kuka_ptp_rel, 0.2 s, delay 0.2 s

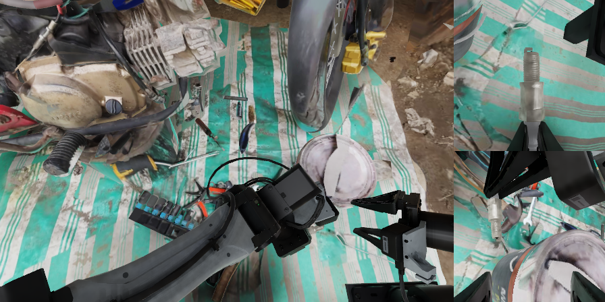R joints 1 49 37 -55 -44 -100, 173 -191 266, 28 70 -66, 86 13 50, 57. L joints -58 104 67 -27 28 4, 151 -86 198, -19 -58 -79, -89 -23 38, 10. Camera 133 76 715, 39 -2 -92, -3 -100 1

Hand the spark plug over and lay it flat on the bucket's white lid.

R: PTP_REL {A1 4.07, A2 -0.13, A3 -2.54, A4 4.85, A5 2.07, A6 3.94}
R: GRIP(58.1)
L: GRIP(0.0)
